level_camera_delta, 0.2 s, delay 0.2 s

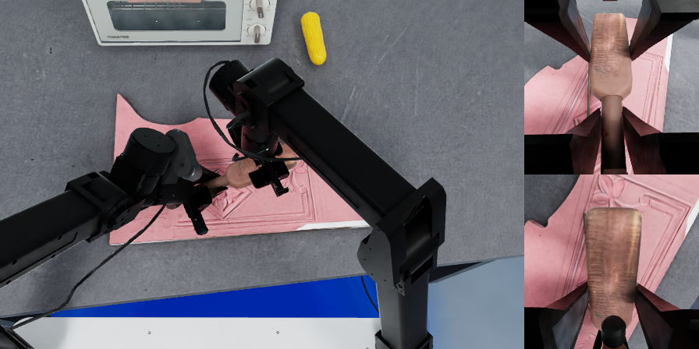R 53 747 321, 2 100 -1, 41 -2 -91, 45. L -11 762 291, 72 63 30, 40 -1 -92, 21. Camera 850, 8 92 38, 100 -9 0

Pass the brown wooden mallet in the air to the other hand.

R499484500501500500525 L496501501500499500479
